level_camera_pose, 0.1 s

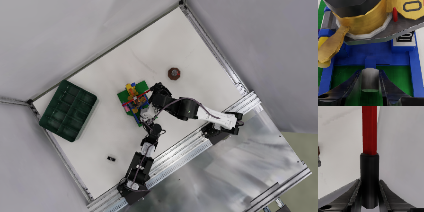R -7 1081 172, -54 72 43, -52 -69 51, 20. L -99 1385 80, -45 26 85, 88 -1 47, 18. Camera 1425, 0 100 8, 100 0 0
R498770293446572543448431551020 L475846270455526585588499547018

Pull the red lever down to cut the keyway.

R498775294440570539453430554000 L475846270455526585588499547000
